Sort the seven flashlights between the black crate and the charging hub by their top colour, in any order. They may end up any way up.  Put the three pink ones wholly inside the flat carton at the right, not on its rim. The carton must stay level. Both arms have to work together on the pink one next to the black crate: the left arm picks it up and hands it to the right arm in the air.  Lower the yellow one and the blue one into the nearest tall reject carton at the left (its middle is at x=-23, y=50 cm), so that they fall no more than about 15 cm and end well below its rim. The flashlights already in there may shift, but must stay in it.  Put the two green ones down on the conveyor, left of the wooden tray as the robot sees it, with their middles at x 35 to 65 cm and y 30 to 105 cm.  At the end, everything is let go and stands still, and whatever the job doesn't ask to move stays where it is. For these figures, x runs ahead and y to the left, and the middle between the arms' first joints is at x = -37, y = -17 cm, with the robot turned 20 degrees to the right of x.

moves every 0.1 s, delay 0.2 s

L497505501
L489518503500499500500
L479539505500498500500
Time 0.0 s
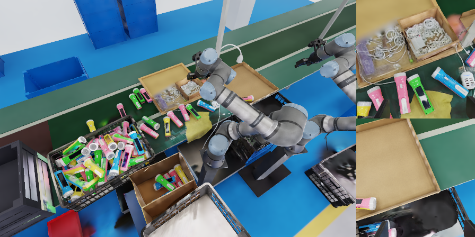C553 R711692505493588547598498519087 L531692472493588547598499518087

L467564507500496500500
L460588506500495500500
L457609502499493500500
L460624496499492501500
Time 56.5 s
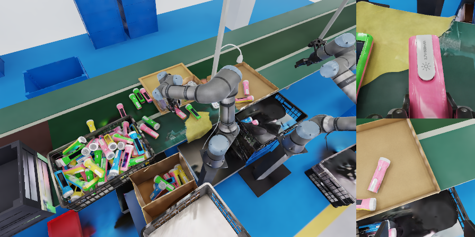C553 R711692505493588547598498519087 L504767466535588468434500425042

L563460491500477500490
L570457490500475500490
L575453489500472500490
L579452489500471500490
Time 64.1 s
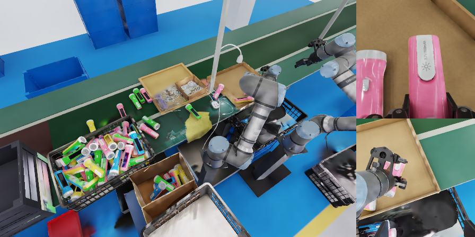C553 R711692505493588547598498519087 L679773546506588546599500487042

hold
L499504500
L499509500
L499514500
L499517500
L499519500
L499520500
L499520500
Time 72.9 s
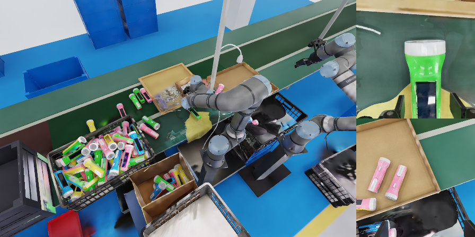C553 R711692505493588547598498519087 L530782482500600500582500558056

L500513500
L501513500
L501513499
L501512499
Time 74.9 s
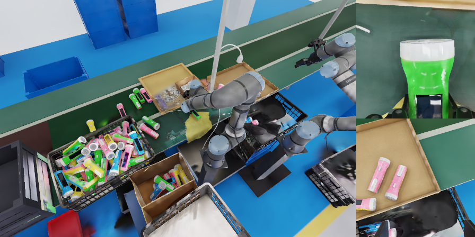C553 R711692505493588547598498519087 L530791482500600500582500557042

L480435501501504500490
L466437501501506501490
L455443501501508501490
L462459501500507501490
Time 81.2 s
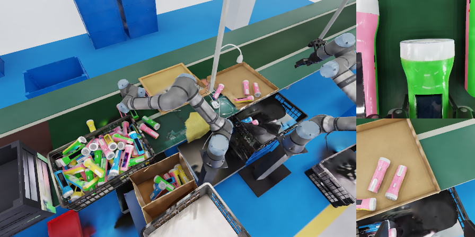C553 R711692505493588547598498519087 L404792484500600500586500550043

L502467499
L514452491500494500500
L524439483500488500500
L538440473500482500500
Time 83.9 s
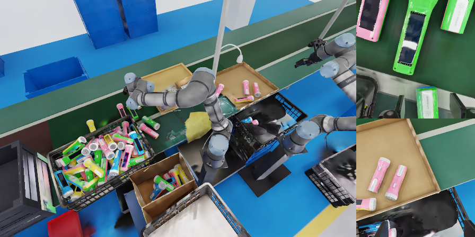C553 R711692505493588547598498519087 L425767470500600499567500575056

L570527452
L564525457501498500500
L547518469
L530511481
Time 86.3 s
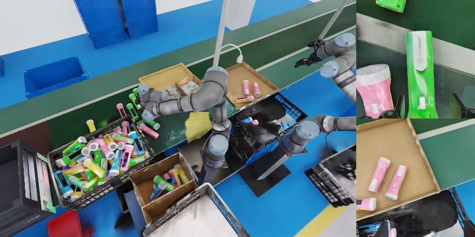C553 R711692505493588547598498519087 L446776455500600500565500576056

L499516498
L499515499
L499514499
L499513499
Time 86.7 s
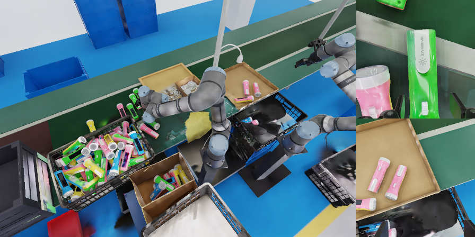C553 R711692505493588547598498519087 L446781455500600500564500577056

L499512499
L499511500
L499511500
L499511500
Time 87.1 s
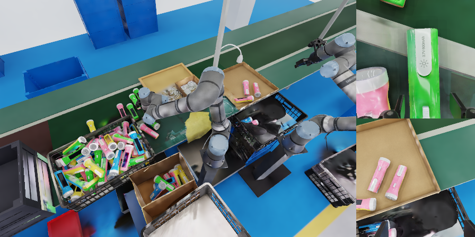C553 R711692505493588547598498519087 L446784455500600500564500577056

L500511500
L500512500
L500512500
L500512500
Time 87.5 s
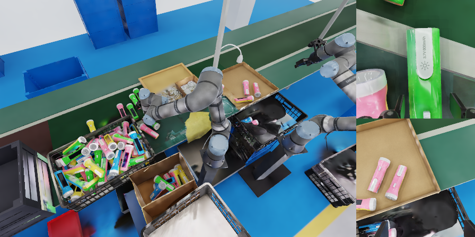C553 R711692505493588547598498519087 L446786455500600500564500577056

L499511500
L499511500
L499511500
L499508500500500500495
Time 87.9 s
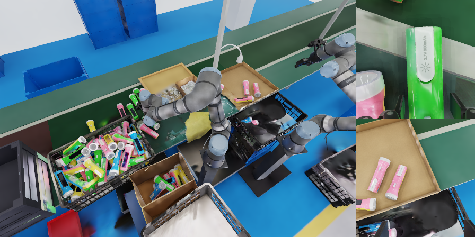C553 R711692505493588547598498519087 L446789455500600500564500577056

L500505500500500500495
L500503500500500500491
L500502500500500500491
L500501500500500500460
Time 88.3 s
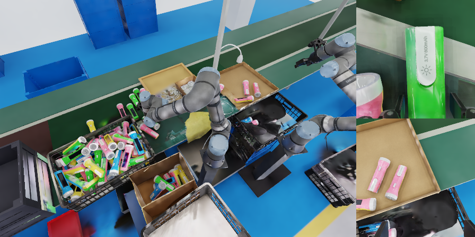C553 R711692505493588547598498519087 L446791455500600500564500577052

L499500500500500500460
L499500500500500500460
L499500500500500500460
L499482500500500500460
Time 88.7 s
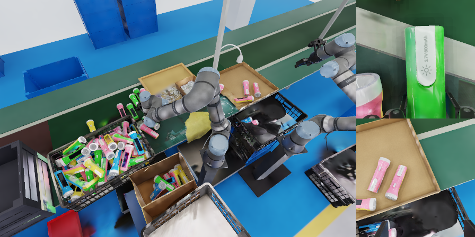C553 R711692505493588547598498519087 L446791455500600500564500577042

L499465500500500500460
L491447503500501500460
L481434507
L465434513500502501490
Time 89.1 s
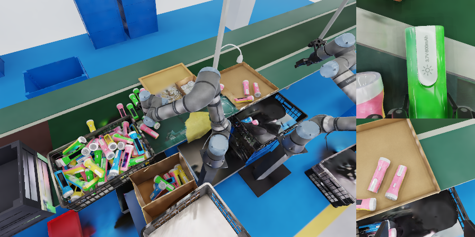C553 R711692505493588547598498519087 L445787455501600500564499577042

L452438519
L442443523500503501490
L436447525500504500490
L433450526500504500490
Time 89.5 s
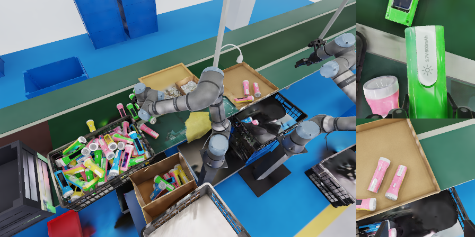C553 R711692505493588547598498519087 L434770459500600500565500576042

L431451527500504500490
L430452527500504500490
L430452528500504500490
L433455526500504500490
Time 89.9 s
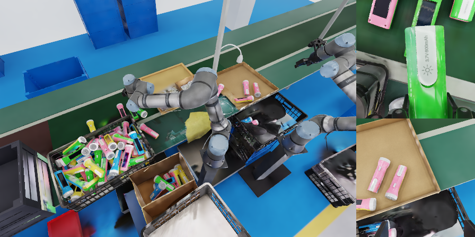C553 R711692505493588547598498519087 L420760465500600500567500574042

L437457525500504500490
L454469518
L470479512
L484488507
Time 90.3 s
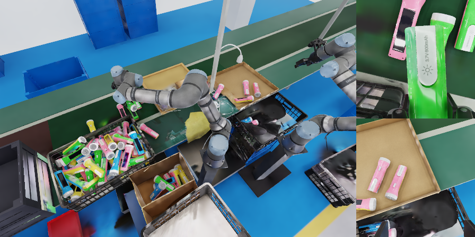C553 R711692505493588547598498519087 L403748471500600500570500572042

L493494503
L497497502
L499498501
hold
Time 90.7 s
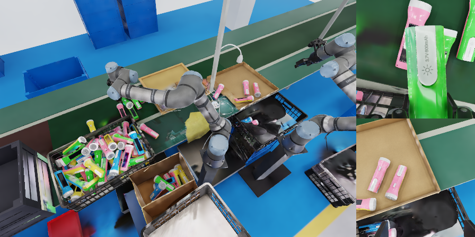C553 R711692505493588547598498519087 L400746473500600500570500571042

hold
hold
hold
hold
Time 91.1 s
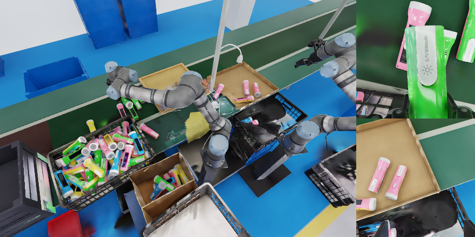C553 R711692505493588547598498519087 L400746473500600500571500571042

hold
hold
L490506498
L465528492
L435556482
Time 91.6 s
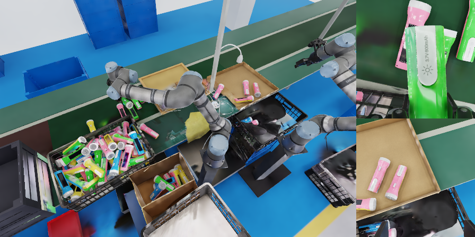C553 R711692505493588547598498519087 L400746473500600500571500571042

L411585471
L424575474
L424581470
L440570474
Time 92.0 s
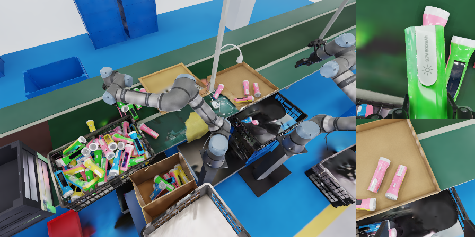C553 R711692505493588547598498519087 L382762468500600500571500571042

L457552480
L472535487
L485520492
L492511496
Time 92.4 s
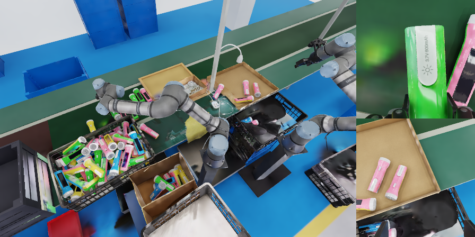C553 R711692505493588547598498519087 L372774463500600500571500571042

L496506498
L498504499
L499503499
hold
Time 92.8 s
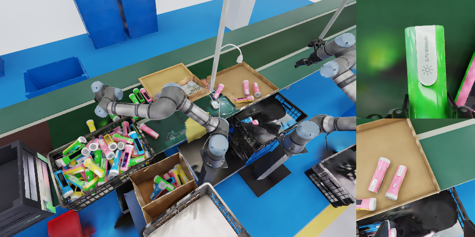C553 R711692505493588547598498519087 L370777462500600500571500571042

hold
hold
hold
hold
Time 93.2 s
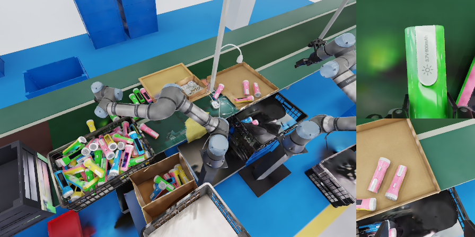C553 R711692505493588547598498519087 L369777462500600500571500571042

L500504500
L500508500
L500513500
L500517500
L501519500
L501520500
L501520500
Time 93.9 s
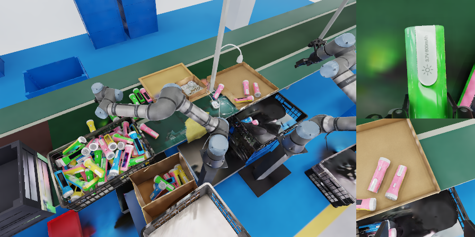C553 R711692505493588547598498519087 L369780462500600500571500571042

L501521500
L500521500
L500521500
L500520500
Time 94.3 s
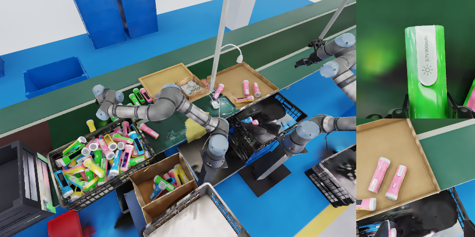C553 R711692505493588547598498519087 L369785462500600500571500571042

L500520500
L501518500
L501517500
L501513500500500500514
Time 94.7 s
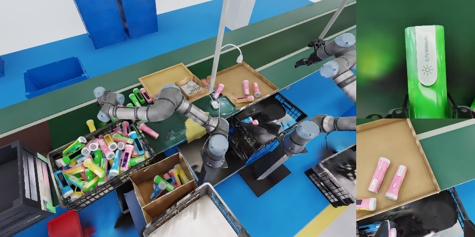C553 R711692505493588547598498519087 L369789462500600500571500571042

L501509500500500500514
L501506500500500500514
L500503500500500500514
L502484500500500500513
